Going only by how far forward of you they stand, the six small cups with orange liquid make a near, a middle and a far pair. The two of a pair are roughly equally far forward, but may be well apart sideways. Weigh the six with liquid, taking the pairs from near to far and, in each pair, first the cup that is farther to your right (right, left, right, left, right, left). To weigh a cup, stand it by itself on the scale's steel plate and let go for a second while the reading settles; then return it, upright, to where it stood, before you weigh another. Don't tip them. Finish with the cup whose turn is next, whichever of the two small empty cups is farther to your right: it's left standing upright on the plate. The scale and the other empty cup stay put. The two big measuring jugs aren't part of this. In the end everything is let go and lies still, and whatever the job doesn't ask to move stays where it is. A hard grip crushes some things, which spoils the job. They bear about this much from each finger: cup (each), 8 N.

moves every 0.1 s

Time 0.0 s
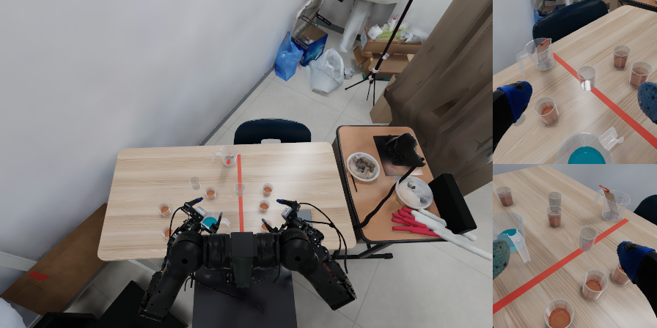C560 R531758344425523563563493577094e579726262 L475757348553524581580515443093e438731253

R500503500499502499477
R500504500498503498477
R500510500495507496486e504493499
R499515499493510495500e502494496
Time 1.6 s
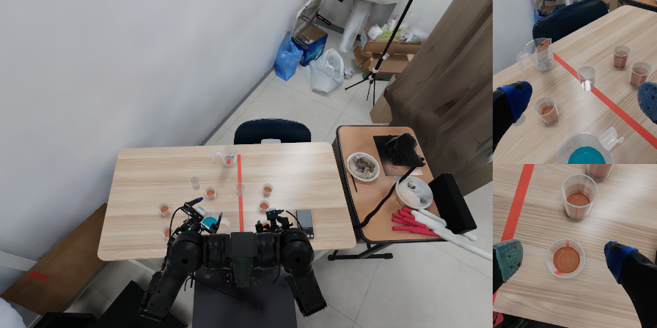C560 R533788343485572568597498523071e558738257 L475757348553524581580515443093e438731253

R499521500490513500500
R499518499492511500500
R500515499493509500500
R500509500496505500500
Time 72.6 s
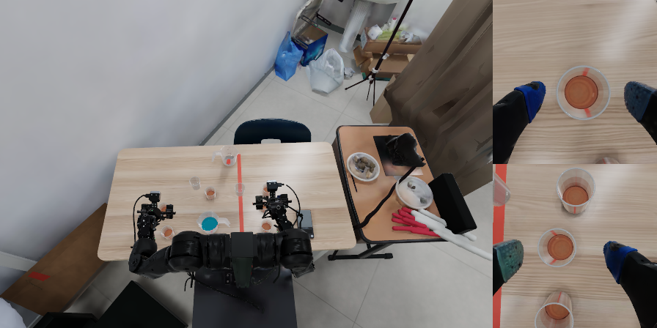C560 R535786368494581558600500510070e557750287 L411800364503577564600500496070e424735284

R506496507499496499500
R505497504
R503498502
hold
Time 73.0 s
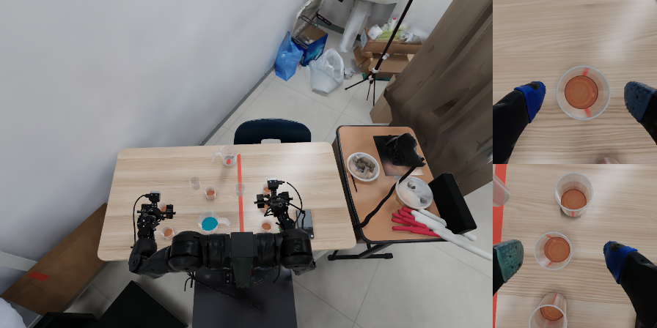C560 R536786370493582557599499512070e558750289 L411800364503577564600500496070e424735284

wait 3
L500510499
L500519498
L501523497
L500520498
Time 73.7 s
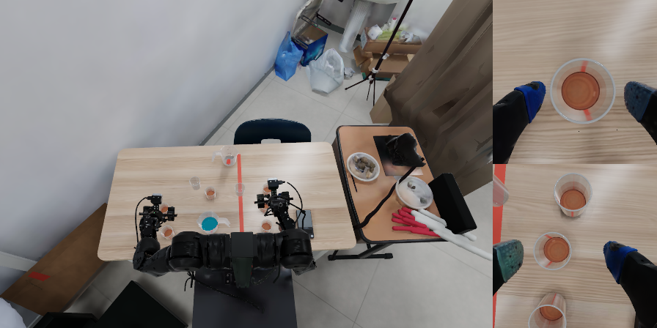C560 R537786370494582557599499512070e558750289 L412807363503577564600500495070e426737286

L499513500500500500488
L498510499500500500488
L498505500500500500483
L499502499500499500488
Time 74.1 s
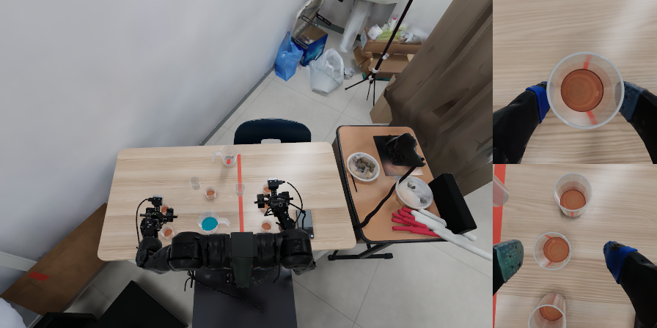C560 R537786370494582557599499512070e558750289 L412810363503577564600500495051e427739288

L500500500500500500494
hold
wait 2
L503495501
L506490501
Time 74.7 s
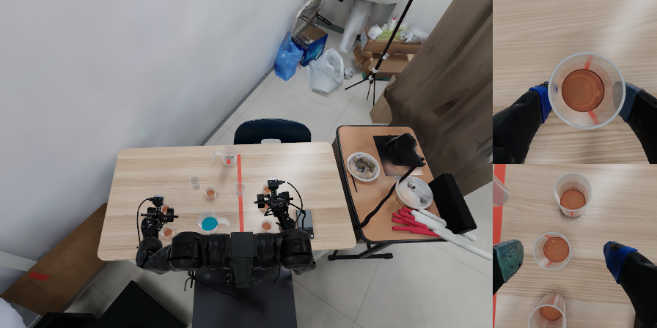C560 R537786370494582557599499512070e558750289 L414810363505577564600499494049e427739288

L518485503500501500500
L525482505501502500500
L525485506502503500500
L526489504501503500500
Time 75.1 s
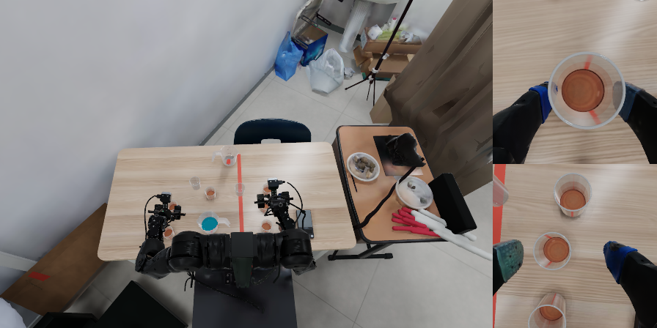C560 R537786370494582557599499512070e558750289 L423805365506577564600500491049e427738284

L531490503500503500500
L537489505501504500500
L525493503
L525494501500503499500
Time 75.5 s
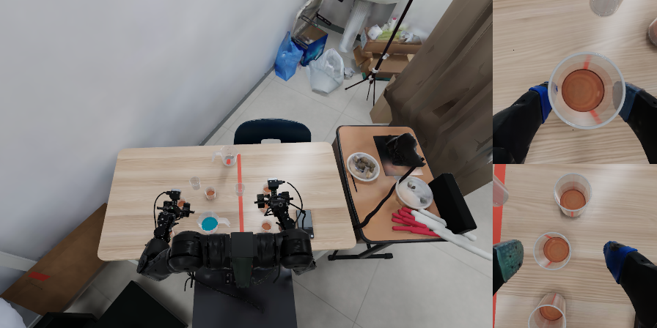C560 R537786370494582557599499512070e558750289 L433801367508576564599500488049e429739283

L529494501499503500500
L539492503500504499500
L525494502
L524493503501503500500
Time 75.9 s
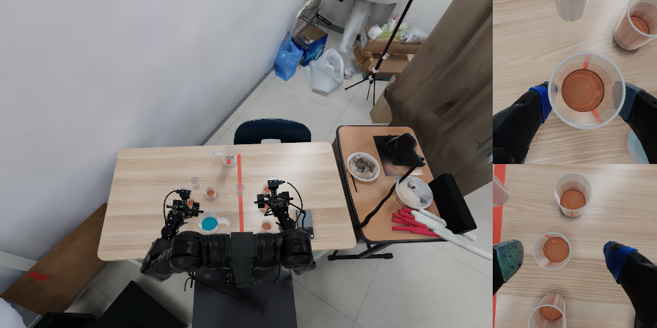C560 R537786370494582557599499512070e558750289 L444799367510577563599500484049e431741283

L529494502501503501500
L541493502501504499500
L526495501501503499500
L525496501501503499500
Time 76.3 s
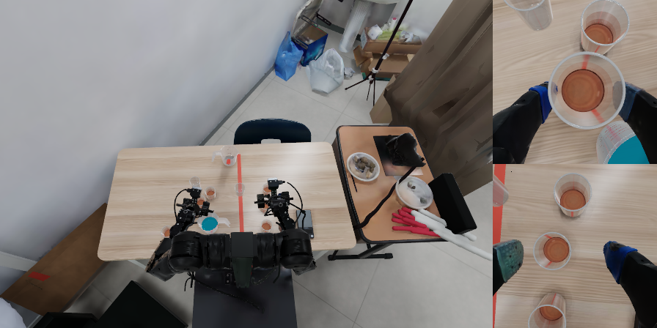C560 R537786370494582557599499512070e558750289 L456798367513577563598500480049e434744284

L530497501500503500500
L540497501500505499500
L526497501501503499500
L524501501500503500500
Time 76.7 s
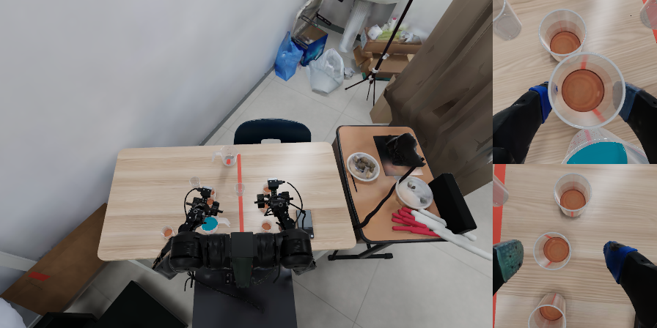C560 R537786370494582557599499512070e558750289 L468797368516577562597500475049e438746286

L529504501500503501500
L539505501500505499500
L523504500
L522506501500502500500
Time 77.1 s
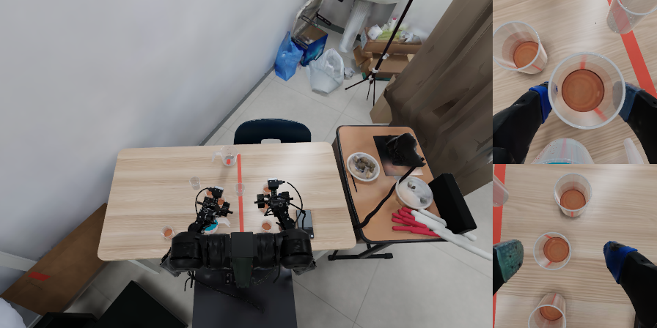C560 R537786370494582557599499512070e558750289 L479799368519577561595500470049e444749289

L527509502500503501500
L538511500499505499500
L523506501e517505504
L520507500500502500500e516504502
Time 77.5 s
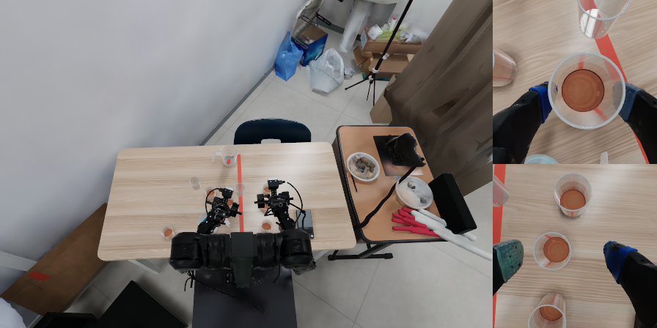C560 R537786370494582557599499512070e558750289 L490802369522577560594500466049e450751292

L521510499500502500500
L522510499500503500500
L519508500
L514506501500502500500
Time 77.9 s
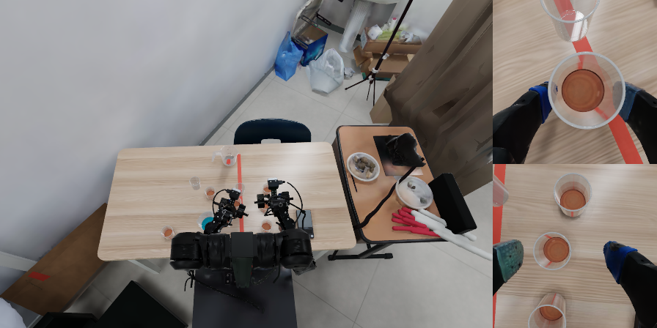C560 R537786370494582557599499512070e558750289 L498806368524577559593499463049e455752293

L510506501
L506506501
L505507500
L505507500
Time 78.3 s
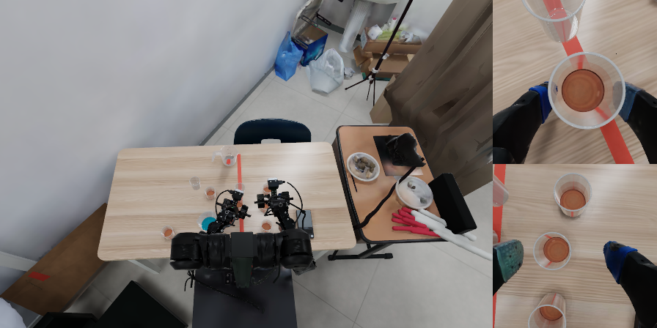C560 R537786370494582557599499512070e558750289 L501808368525577559592499462049e458753295

L505506501
L505506501500501501500
L503505501e498499507
L502502500e497499505
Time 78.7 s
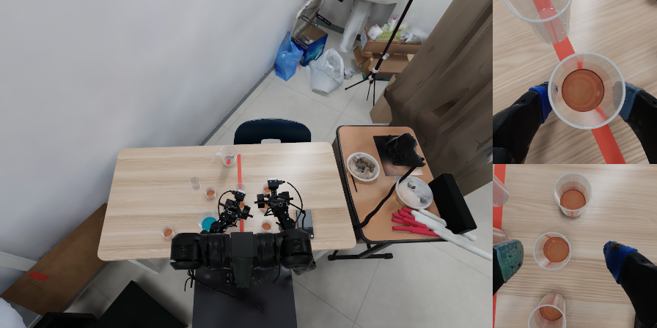C560 R537786370494582557599499512070e558750289 L504810369526577558592499461049e459753296

hold
L496501501
L496502500
L497501501
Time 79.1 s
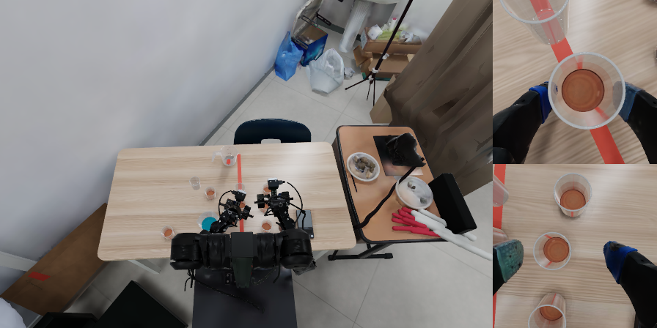C560 R537786370494582557599499512070e558750289 L504810369526577558592499461049e459753296

L498501500
hold
hold
hold
L500500500500500500521
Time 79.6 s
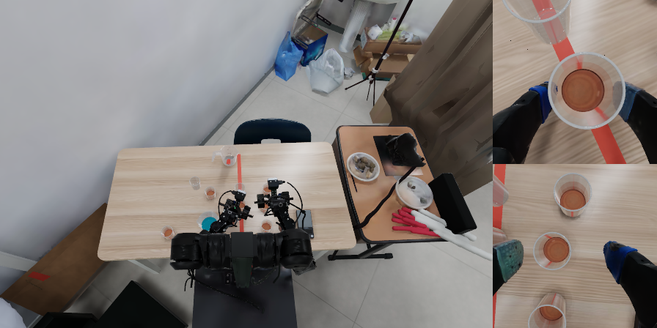C560 R537786370494582557599499512070e558750289 L504810369525577559592500461053e459753296

L499500500500500500521
L500493499500500499512
L500487498
L499475495502502499500
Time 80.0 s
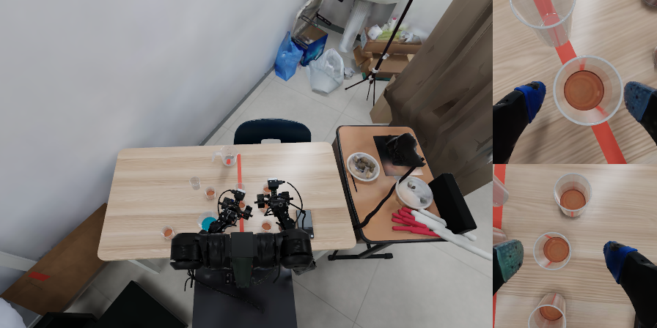C560 R537786370494582557599499512070e558750289 L503807368526577559592499461069e457752296

L496467491503503499500
L496469492504503498500
L490471493504504498500
L481473492504504498500
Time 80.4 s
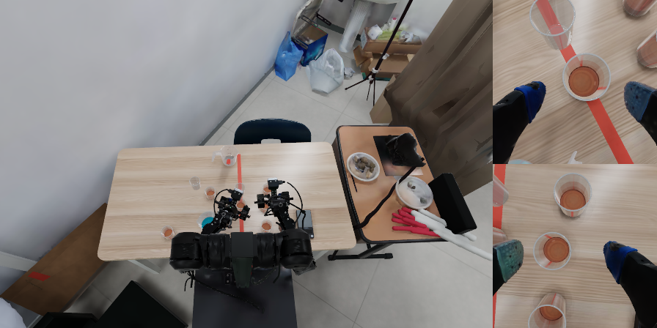C560 R537786370494582557599499512070e558750289 L500795365530573561590500456069e449751291

L485481495503503498500
R497502500500499500500 L480488500501501499500
R493503500500498500500 L472491503499500500500
R491503499500497500500 L463492505
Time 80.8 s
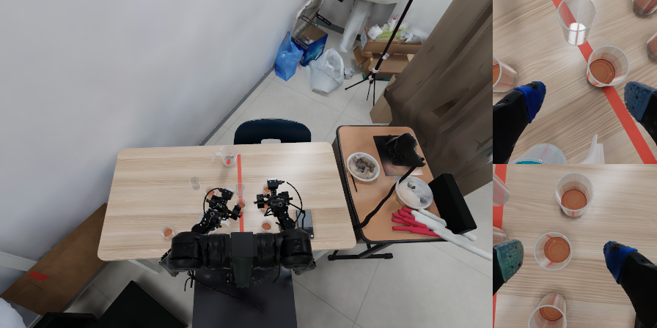C560 R536786370493582557599499514070e558750289 L490791365531573561589499455069e441748289

R482506499500495500500 L464491506499498502500
R476508499500493500500 L464492506498497502500
R471510499499492501500 L464491508498497501500
R482507499499495500500 L476495505
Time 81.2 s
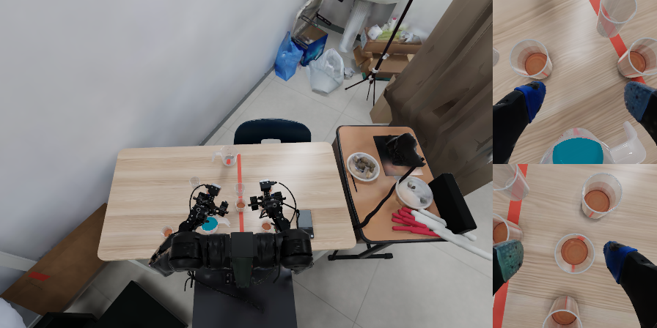C560 R528789369488582556598499522070e556751290 L476788367527575560591500459069e434744288

R478507499500494500500 L481496503499499501500
R470510500500491500500 L482496502498499501500
R462513498500489500500 L477496504498498502500
R465513499500490500500 L487496503
